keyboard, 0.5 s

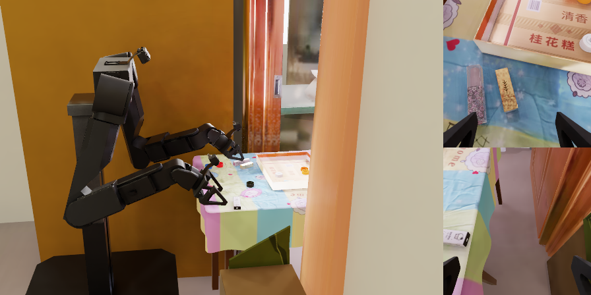R -1 689 1440, 82 56 12, 14 0 -99, 99. L 67 724 1891, 69 68 25, 36 -2 -93, 71. Camera 791, 0 34 94, 100 0 0

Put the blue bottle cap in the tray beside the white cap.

L> a51 f5 w4 k1 q2 j2
